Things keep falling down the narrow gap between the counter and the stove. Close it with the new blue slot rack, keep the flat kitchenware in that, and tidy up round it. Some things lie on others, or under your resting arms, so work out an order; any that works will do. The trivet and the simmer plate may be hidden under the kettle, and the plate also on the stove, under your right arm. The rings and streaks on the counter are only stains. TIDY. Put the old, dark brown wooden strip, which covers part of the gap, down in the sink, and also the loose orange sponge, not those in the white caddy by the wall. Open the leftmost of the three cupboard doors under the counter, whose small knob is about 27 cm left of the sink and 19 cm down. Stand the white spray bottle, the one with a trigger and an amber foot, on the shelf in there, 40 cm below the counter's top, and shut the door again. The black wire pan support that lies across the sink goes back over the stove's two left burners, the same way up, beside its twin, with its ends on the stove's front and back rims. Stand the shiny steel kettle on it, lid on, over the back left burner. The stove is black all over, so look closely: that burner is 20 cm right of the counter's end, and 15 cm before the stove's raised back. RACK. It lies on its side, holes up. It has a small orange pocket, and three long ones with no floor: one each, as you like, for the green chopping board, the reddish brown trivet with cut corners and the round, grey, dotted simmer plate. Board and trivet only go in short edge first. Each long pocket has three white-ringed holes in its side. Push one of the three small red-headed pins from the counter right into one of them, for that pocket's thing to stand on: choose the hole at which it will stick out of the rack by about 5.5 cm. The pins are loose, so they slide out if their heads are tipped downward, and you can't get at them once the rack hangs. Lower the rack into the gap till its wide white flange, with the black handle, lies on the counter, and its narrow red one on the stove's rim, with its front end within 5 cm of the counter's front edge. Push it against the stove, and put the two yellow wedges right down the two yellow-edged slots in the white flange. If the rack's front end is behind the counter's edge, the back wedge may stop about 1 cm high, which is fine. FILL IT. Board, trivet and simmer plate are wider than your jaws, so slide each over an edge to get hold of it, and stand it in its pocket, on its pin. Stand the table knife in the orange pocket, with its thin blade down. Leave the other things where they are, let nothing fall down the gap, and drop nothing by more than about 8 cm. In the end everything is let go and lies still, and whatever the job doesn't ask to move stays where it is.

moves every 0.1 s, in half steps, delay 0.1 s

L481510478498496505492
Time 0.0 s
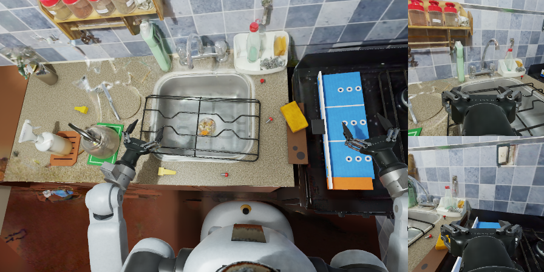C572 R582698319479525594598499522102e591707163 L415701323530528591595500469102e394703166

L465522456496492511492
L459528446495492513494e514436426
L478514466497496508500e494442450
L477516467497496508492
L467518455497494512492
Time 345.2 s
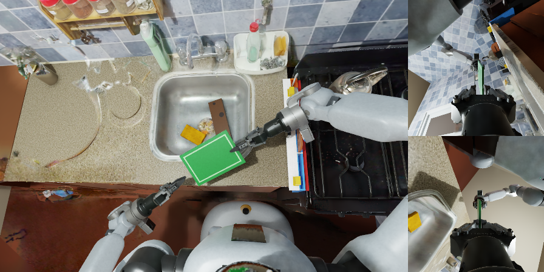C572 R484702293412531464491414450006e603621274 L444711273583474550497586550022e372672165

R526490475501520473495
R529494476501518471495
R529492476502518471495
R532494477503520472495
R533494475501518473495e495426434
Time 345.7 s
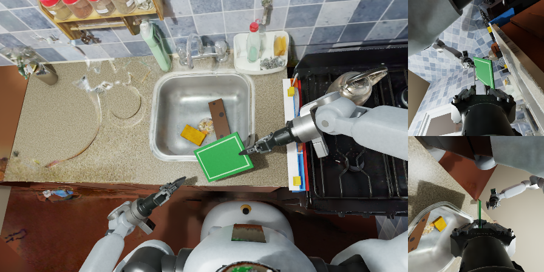C572 R492701290418554482459421454006e610606257 L444711273583474550497586550022e372672165

R535494476501518471495e483420436
R539498479503518468495
R542496475502518469495
R543496474502518469495
R548494479502518469495
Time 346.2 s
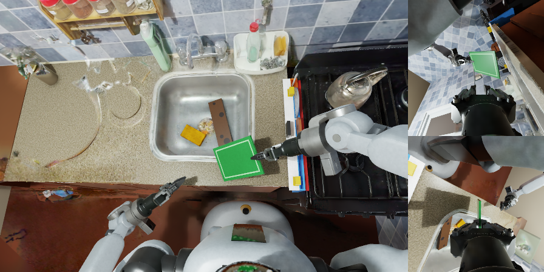C572 R502700286433574496432436464006e605588240 L444711273583474550497586550022e372672165

R549492478502518469495e446424426
R556490482502518469495e435426422
R564490483501518467495
R568486485498518466495
R568484485498516466495
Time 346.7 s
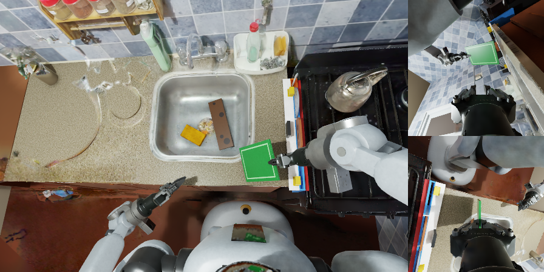C572 R517697281456590505412458479006e592573222 L444711273583474550497586550022e372672165

R572482490500516465495
R574482489499516468495
R546488495500510480495e473488464
R546486495500510480495e481494471
R554482489496512476495
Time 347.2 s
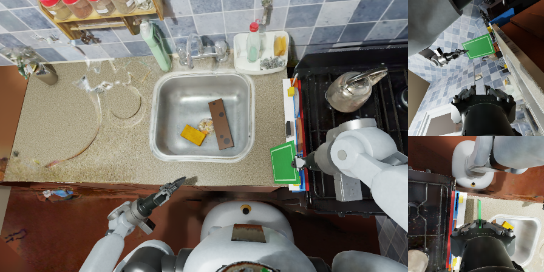C572 R532693279479597507402479492006e579565208 L444711273583474550497586550022e372672165

R547484497499510478495
R541488499501508482495e498500486
R541490495499508483495e516506491
R531488495499506487495
R525490498500506489495
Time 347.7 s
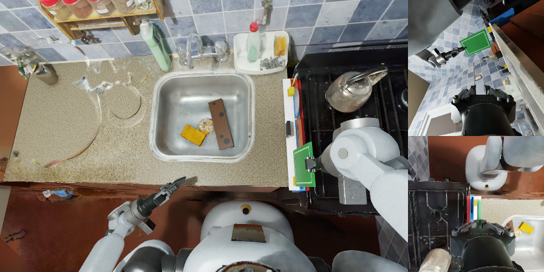C572 R542690277495600506400495500006e576565204 L444711273583474550497586550022e372672165

R517502499499504492495e529508511
R511512500e552516525
R497516499
R502518495
R504518494e531512521
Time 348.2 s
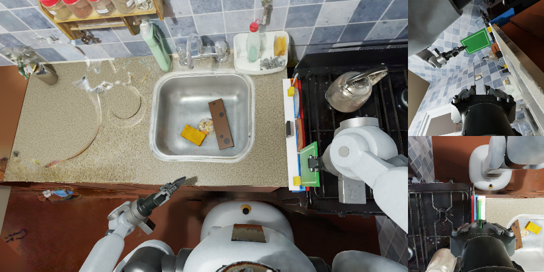C572 R545692277499600507400499502006e581566207 L444711273583474550497586550022e372672165

R502518495499500498495e538514523
R498514495
R499508494
R503502497
hold
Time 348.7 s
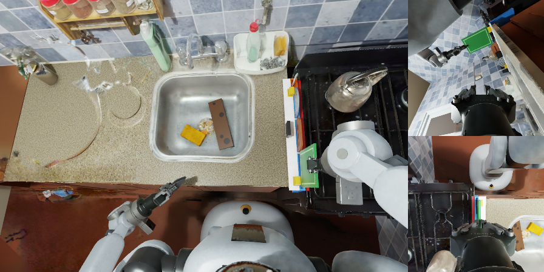C572 R545694277500600506400499502006e585568210 L444711273583474550497586550022e372672165

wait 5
R500506500500500500505
R501512502
R498516501
R498516501502500499500e529514522
R498516501e534518522
R495516498
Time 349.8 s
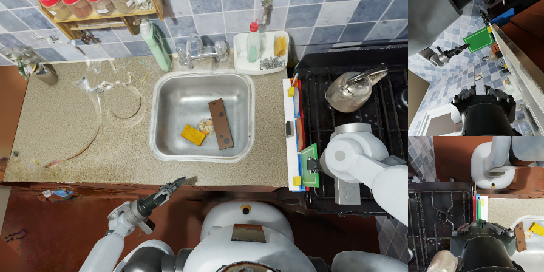C572 R546697277500600507400500502006e588569213 L444711273583474550497586550022e372672165

R499510498
R499510498
R498514501e521512517
R497510499e525514517
R497504497
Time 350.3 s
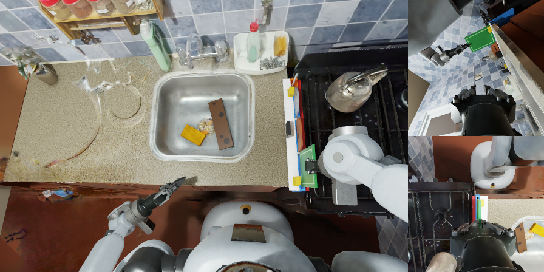C572 R546700277500600507400500502006e591571217 L444711273583474550497586550022e372672165

hold
hold
hold
R499502494
R501502487
R500506491
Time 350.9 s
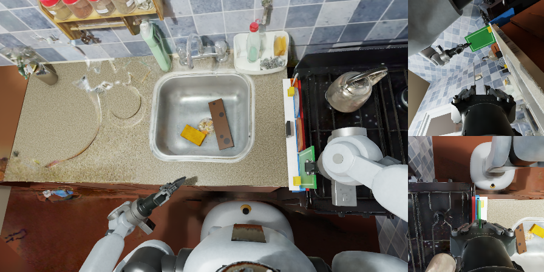C572 R545701276500600507400500502006e593573218 L444711273583474550497586550022e372672165

R501510502498500501500e517512519
R500514504e518514527
R498512505496500502500
R500518509494500501500
R500524515491500500500
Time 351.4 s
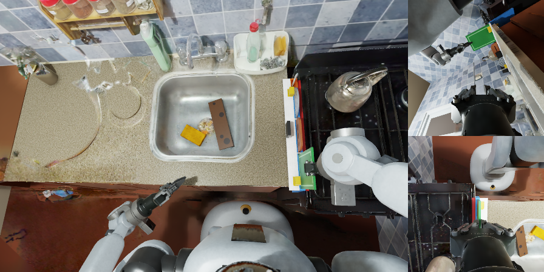C572 R545704276500600504400500502006e595575223 L444711273583474550497586550022e372672165

R501528517489502500500
R501528517491502500500e509520560
R501534513e514524553
R497540508
R498542501
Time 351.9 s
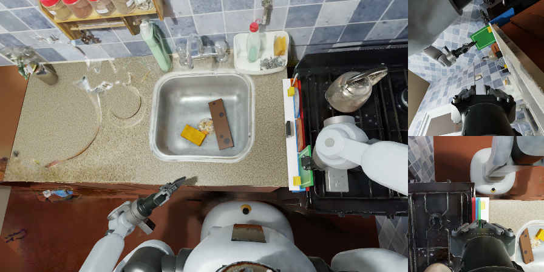C572 R546712280500600499400500503006e596578236 L444711273583474550497586550022e372672165

R499542498
R500544496
R500544496
R500542496e506524539
R503536497e506524534
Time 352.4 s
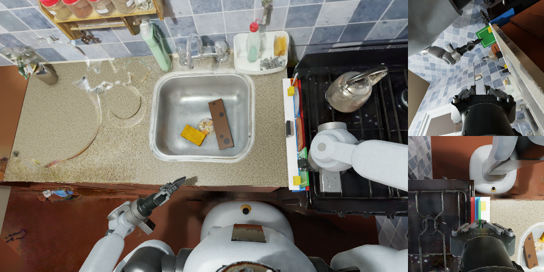C572 R546723280500600499400500503006e596582245 L444711273583474550497586550022e372672165

R500528496
R499522498
R499520498
R502518499
R502514499
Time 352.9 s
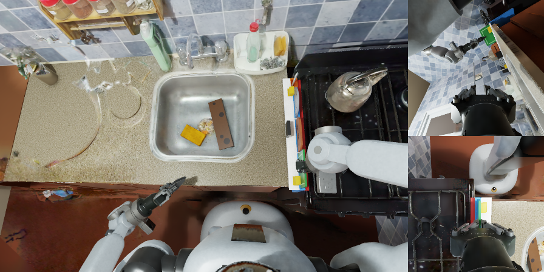C572 R545729279500600499400500503006e597586251 L444711273583474550497586550022e372672165

R502514499
R502516499
R502514499
R501506502498500501519
R501502502498500501519
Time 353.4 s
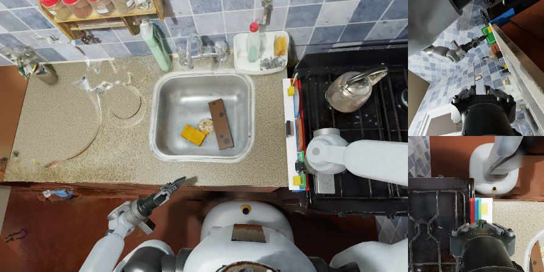C572 R545732279500600498400500502009e597588254 L444711273583474550497586550022e372672165

R502502504500500500514
hold
hold
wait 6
R500462500
R500426500
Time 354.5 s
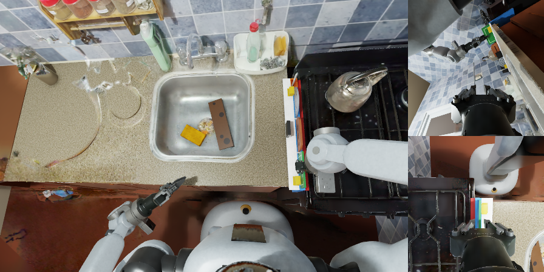C572 R546730278500600497400500503023e597586251 L444711273583474550497586550022e372672165

R498404510
R499400507
R498438510
R499478512e512502482
Re513508499
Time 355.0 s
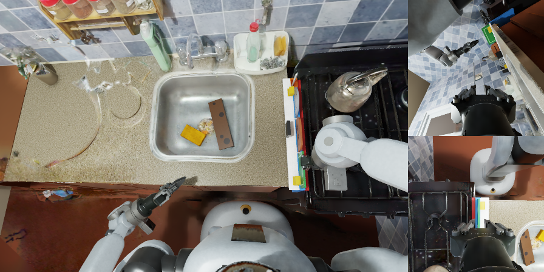C572 R546712280500600498400500502023e598580237 L444711273583474550497586550022e372672165

hold
hold
hold
hold
hold
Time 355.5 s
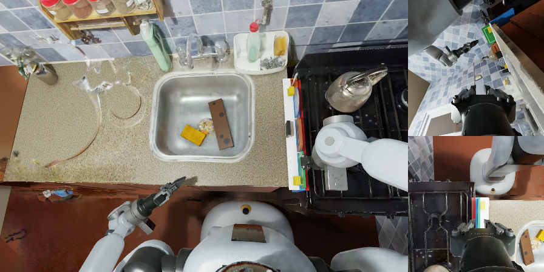C572 R546712280500600498400500502023e599580237 L444711273583474550497586550022e372672165

hold
hold
hold
hold
hold
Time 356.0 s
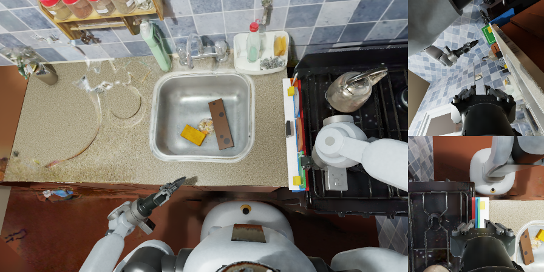C572 R546712280500600498400500502023e599580237 L444711273583474550497586550022e372672165

hold
hold
hold
hold
hold
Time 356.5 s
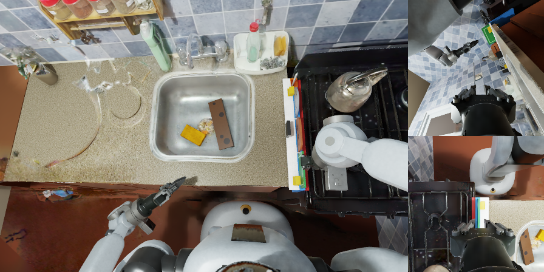C572 R546712280500600498400500502023e599580237 L444711273583474550497586550022e372672165

done
